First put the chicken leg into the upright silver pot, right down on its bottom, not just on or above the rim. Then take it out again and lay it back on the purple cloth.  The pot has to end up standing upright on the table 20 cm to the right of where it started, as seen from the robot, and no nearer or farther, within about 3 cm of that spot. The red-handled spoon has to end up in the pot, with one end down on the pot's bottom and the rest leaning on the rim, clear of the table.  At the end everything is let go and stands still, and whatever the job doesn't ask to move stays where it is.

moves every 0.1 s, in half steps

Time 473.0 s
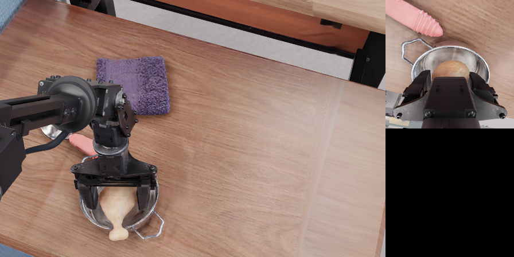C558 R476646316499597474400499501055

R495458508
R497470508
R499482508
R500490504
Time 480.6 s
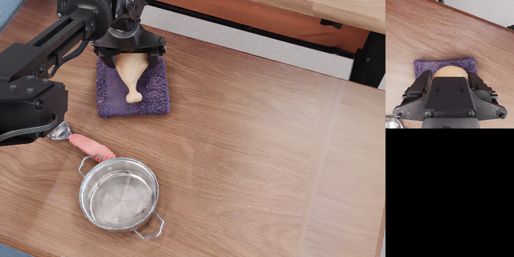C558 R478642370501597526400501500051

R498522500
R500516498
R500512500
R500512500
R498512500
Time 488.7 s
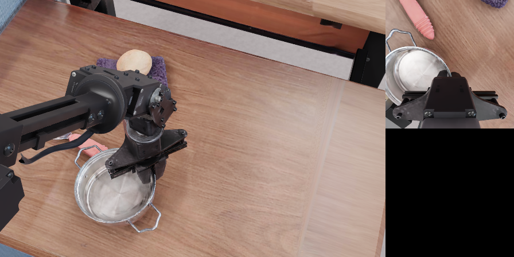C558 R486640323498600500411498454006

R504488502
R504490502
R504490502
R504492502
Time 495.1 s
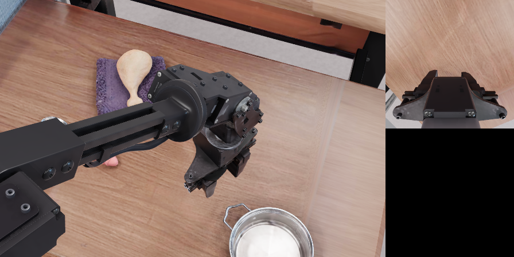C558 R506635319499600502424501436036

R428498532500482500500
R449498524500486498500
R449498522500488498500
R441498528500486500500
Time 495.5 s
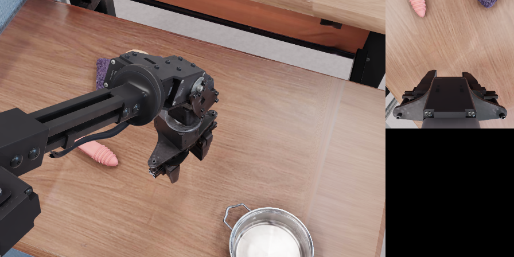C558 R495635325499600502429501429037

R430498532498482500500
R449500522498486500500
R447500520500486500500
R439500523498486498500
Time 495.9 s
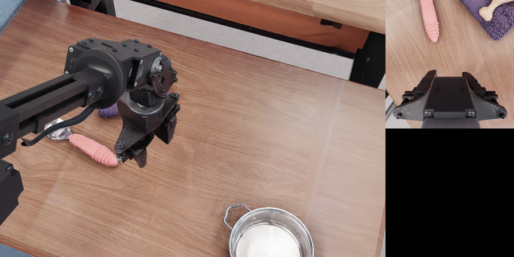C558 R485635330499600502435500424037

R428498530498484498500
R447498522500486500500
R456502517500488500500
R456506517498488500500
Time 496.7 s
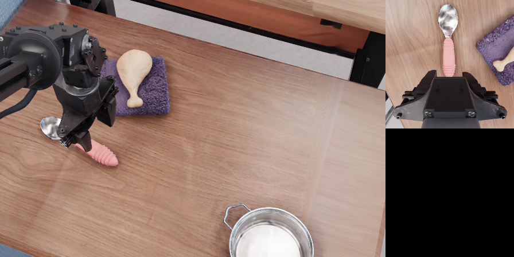C558 R468636336498600501446500416037

R487508507
R489512507
R489514507498496500500
R489514505
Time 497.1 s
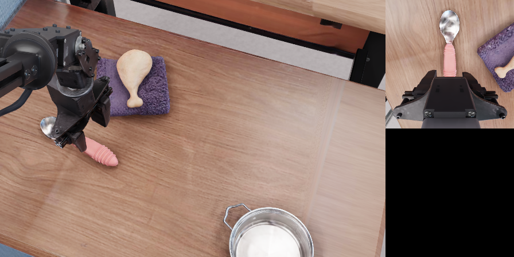C558 R466638337498600500447499415037

R489514505
R487514507500496498500
R491508505
R496504504
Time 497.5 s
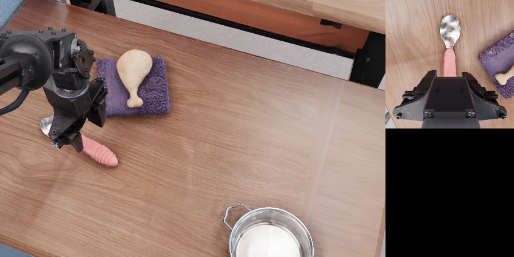C558 R465639338499600501448500414037

R498502502
hold
hold
hold
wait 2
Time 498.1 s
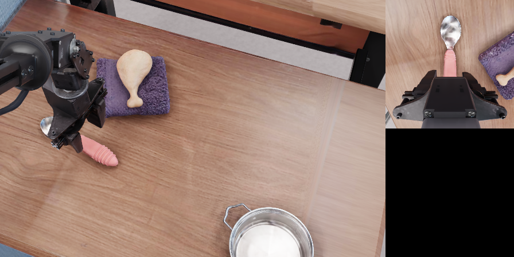C558 R464640338499600501448500414037

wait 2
R500516496
R499530490
R499524490
R499522492
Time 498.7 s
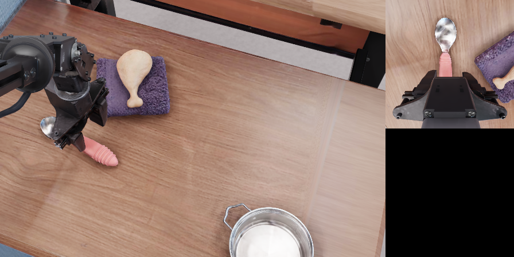C558 R465642340500600504449503414037

R499526492
R499528490
R499522492
R499520492
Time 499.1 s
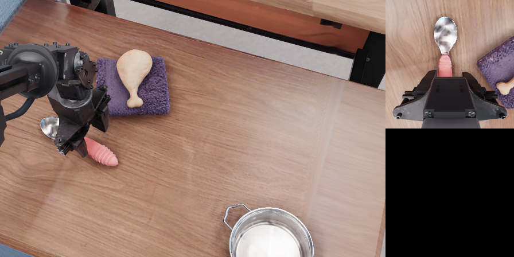C558 R465646340500600504449503414037

R499520492
R499520492
R499518492
R499512492
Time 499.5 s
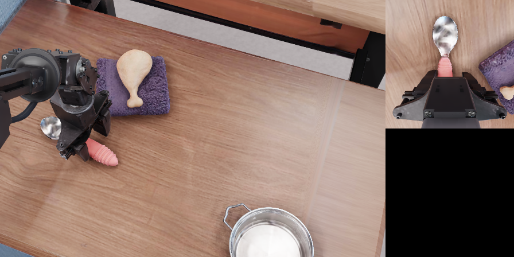C558 R465649340500600504449503414037

R499508492
R499504494
R499504494
R499504492
R499504492
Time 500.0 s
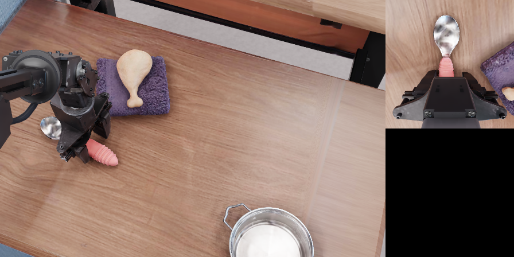C558 R465649339500600503449503414037

R498502496
hold
hold
R500500498498500500462
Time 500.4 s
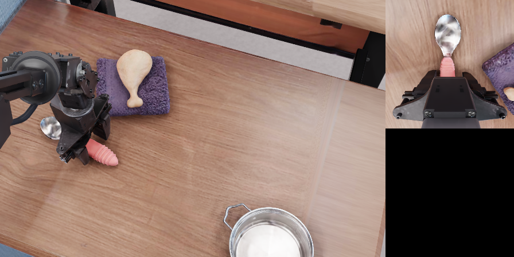C558 R465650339500600503449502414031

R500500500500500500462
R500500500500500500476
R500500500500500500478
R500500500500500500478
R500500498500500500478
R499480506
R500462514
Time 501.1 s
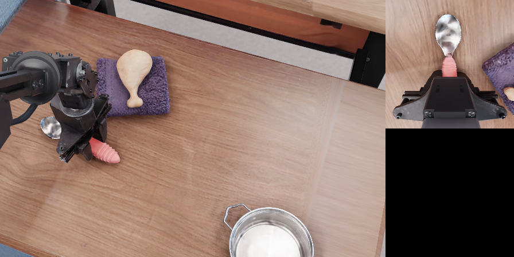C558 R465649338499600501448501414022

R505430509
R509404505502498502490
R531416493509498505490
R551446479511500507490
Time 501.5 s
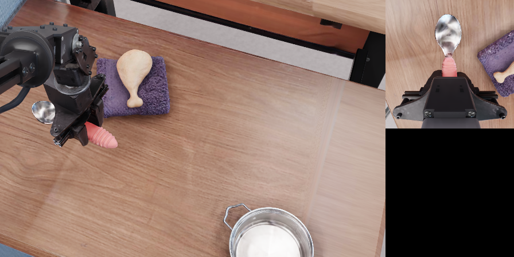C558 R467637337498600502451501413022

R564464467507504507490
R567476461507504509490
R567488455507502509490
R569492455507504509490
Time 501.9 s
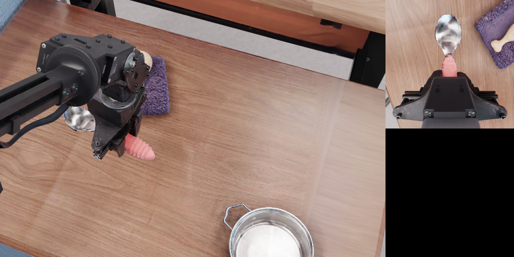C558 R479634330492599506451501413022

R569492457507506509490
R569492457507506509490
R567492457507504509490
R567494455505504511490
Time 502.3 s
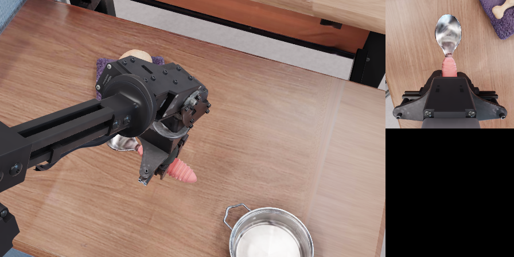C558 R492633322486599510451502413022

R567494455505504511490
R567494455505504511490
R567498455505504511490
R569496457507504509490
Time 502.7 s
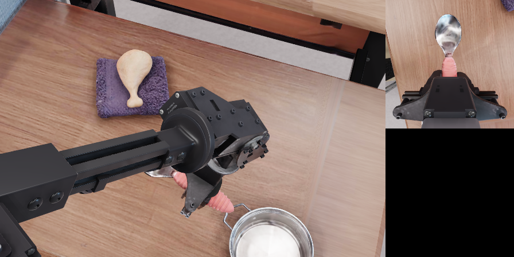C558 R503633313479597512450500413022

R569496457507504509490
R543496473504504504490
R539500476504504504490
R539500476505500507490
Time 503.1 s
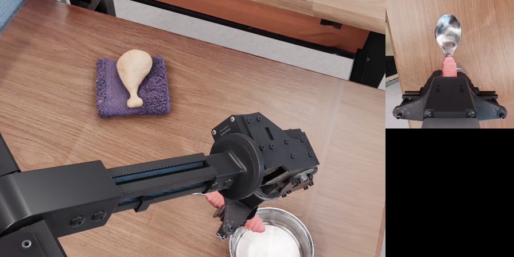C558 R511633308475596515450500414022

R541500476505500507490
R537500476504502504490
R530498483
R517498490
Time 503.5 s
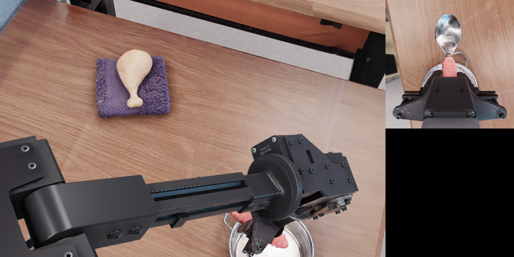C558 R517634304473595516448500414022

R513500493504500502490
R513504493
R515504492
R515504492502498502490
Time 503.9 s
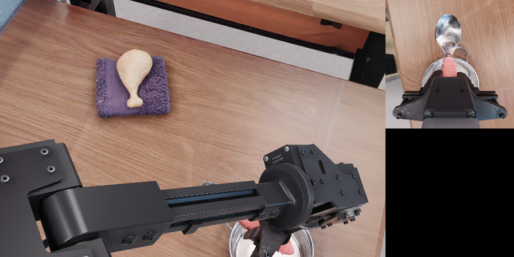C558 R519636303472594517448500414022

R515504494
R513504493
R508500497
R506496499
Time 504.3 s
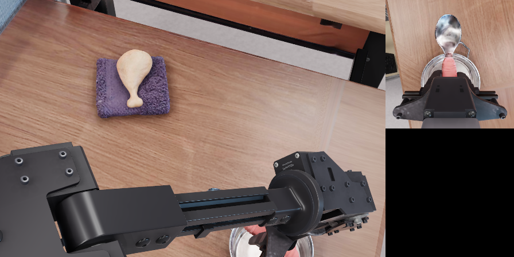C558 R520637302471594517449499414022

R504496500
R504494500
R504494500
R504496500
R504496500
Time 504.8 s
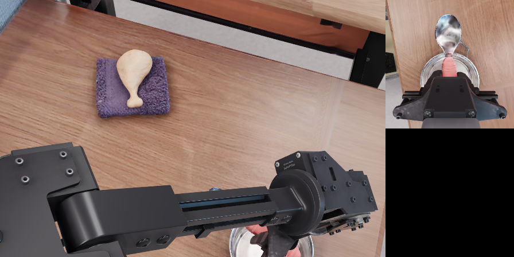C558 R521637302471594517449500414022

hold
hold
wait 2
R496514498502500502490
R492528497
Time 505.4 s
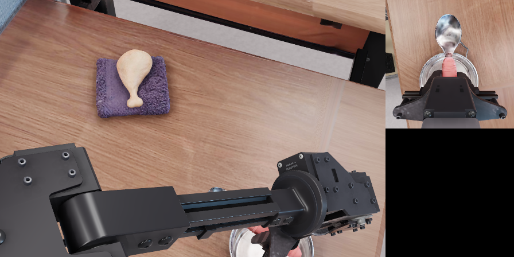C558 R521637302470594518450501414022

R494524495502502502490
R498522498
R500524498
R498526498
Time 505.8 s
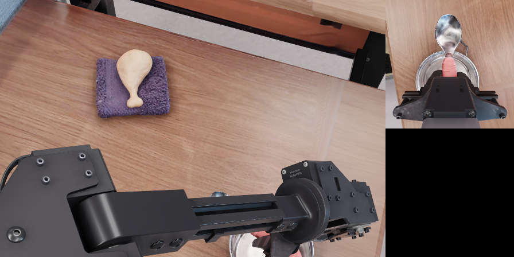C558 R522640302471593520449502414022

R496522498
R496520498
R498520498
R498520498
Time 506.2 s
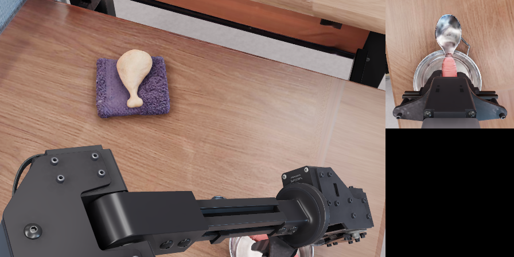C558 R522643302470593520449502414022

R498520498
R496514498
R496508498
R498504498
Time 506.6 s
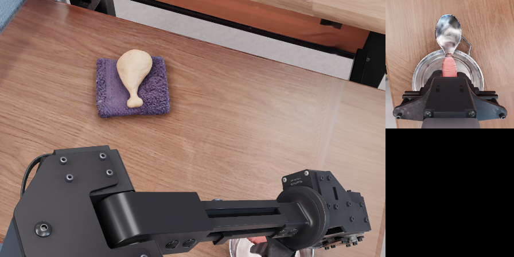C558 R521645302470593520449502414022

R498504498
R496504500
R498502500
R500502500
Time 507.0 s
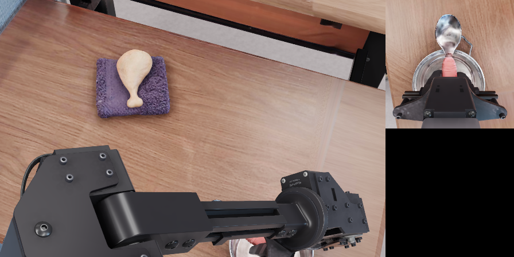C558 R521645302470593520449502414022

hold
R500500500500500500516
R500500500500500500516
R500500500498500500513
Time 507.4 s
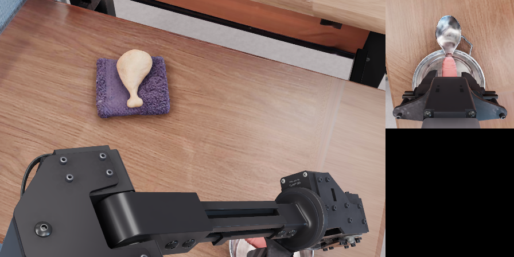C558 R521645302470593520449502414035

hold
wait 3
R506482501
R510464501
R506438503
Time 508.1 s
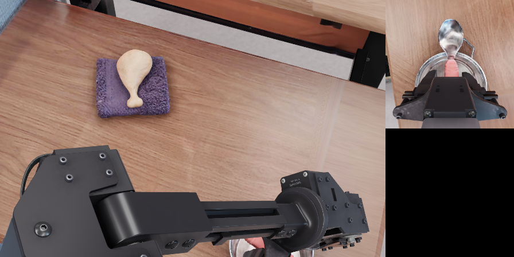C558 R520644302467593519449500414036

R506416503
R502404518496500485511
R492408533491500477511
R485426541489498477515
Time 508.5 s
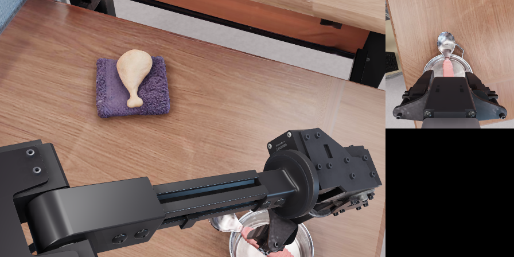C558 R521630303474595516447500415046

R481442546489496477510
R487468529493496487505
R492484513498496496500
R500490504
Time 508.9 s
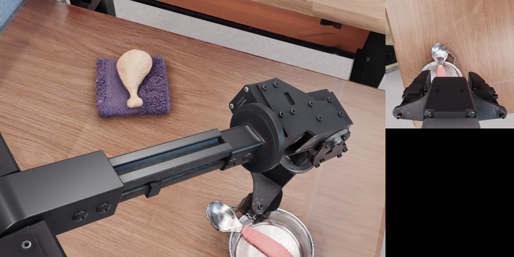C558 R518624309483598510449500414055

R502492500
R500492500
R500492500
R500496500
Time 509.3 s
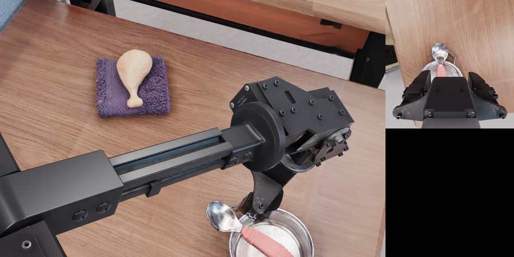C558 R518623309483598510449500414055

R500496500
hold
hold
hold
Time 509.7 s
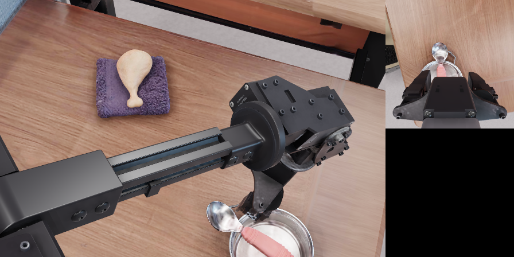C558 R518623309483598510449500414055

hold
hold
hold
hold
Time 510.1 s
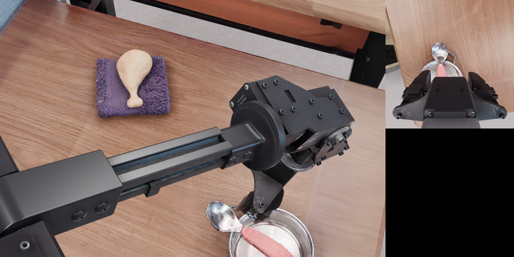C558 R518623309483598510449500414055

hold
hold
hold
hold
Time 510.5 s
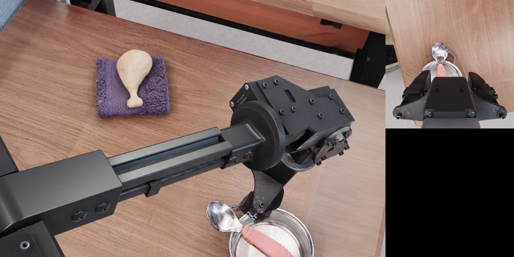C558 R518623309483598510449500414055

done
